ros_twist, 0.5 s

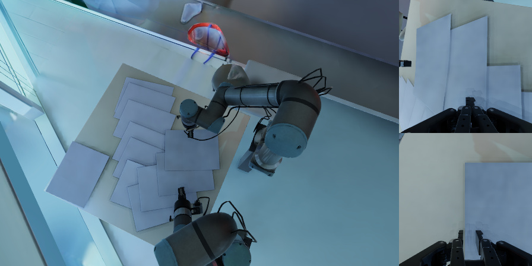R 399 -183 40, 0 0 -100, -40 92 0, 25. L 319 116 39, 31 -56 -76, -37 67 -65, 0. Camera 203 170 1373, 11 -25 -96, -93 -38 0

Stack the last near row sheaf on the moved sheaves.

right_twist: {linear: {x: 0.000, y: -0.001, z: -0.019}, angular: {x: 0.00, y: 0.00, z: 0.00}}
right_gripper: {position: 0.024}
left_twist: {linear: {x: 0.000, y: 0.000, z: -0.019}, angular: {x: 0.00, y: 0.00, z: 0.00}}
left_gripper: {position: 0.000}
